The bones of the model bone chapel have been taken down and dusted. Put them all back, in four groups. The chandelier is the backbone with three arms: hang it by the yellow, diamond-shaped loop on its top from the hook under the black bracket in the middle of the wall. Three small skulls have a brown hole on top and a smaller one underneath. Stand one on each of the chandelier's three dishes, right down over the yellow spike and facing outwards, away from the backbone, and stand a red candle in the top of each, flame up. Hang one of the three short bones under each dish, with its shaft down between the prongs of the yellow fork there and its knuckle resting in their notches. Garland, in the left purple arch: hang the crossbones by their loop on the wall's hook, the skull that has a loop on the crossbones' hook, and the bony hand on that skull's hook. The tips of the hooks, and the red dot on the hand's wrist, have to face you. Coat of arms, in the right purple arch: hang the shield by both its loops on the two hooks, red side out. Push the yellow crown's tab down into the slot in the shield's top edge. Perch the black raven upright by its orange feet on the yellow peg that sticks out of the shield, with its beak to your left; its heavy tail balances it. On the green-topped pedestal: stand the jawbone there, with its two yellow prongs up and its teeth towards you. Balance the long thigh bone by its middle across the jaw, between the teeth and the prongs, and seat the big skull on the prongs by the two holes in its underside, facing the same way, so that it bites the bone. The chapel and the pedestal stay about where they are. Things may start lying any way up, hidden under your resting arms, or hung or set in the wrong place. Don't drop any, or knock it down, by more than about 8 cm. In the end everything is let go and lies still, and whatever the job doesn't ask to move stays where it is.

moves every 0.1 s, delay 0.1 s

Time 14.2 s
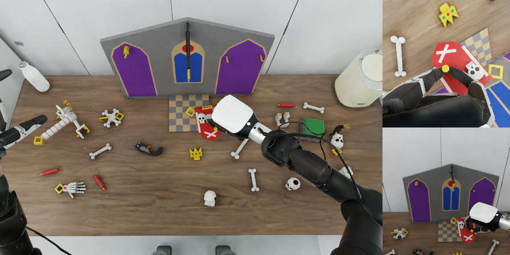C566 R517678334487592537412472539005e601655267 L416610315584509553491405530101e395681234

R518491514511502504500
R521492515510502503500
R523488519515502504500
R519490515512502504500e504506490
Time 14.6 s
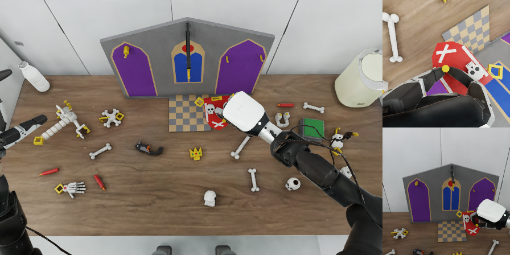C566 R525674341484582554414461534005e604656263 L416610315584509553491405530101e395681234

R522492516511503504500
R523489520515502504500
R518491516511502504500
R520492516511503504500
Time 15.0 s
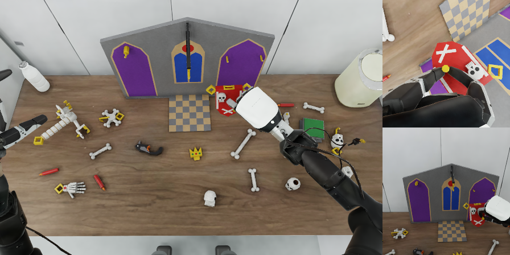C566 R533671348484572567417453531005e604658260 L416610315584509553491405530101e395681234

R522489519515503504500
R517491515511502504500
R515494516508502504500
R511492517509501503500
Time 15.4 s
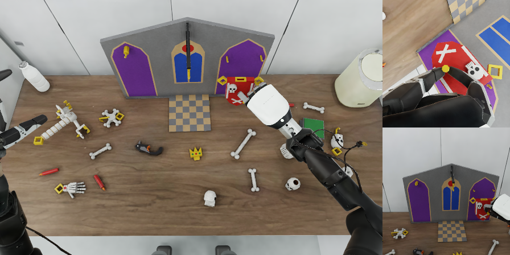C566 R540669353483560578419446525005e603660260 L416610315584509553491405530101e395681234

R510492518508502503500
R508492516506502503500
R503491513504500503500
R499492512502499502500
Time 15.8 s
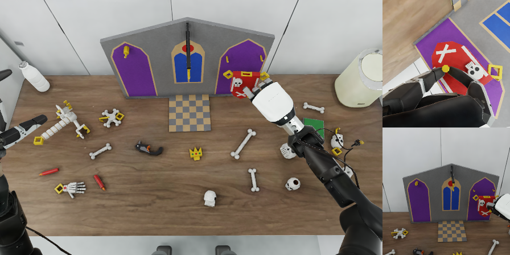C566 R543669358484555582421443523005e601661262 L416610315584509553491405530101e395681234

R498493510
R497493509
R496494508
R496494508
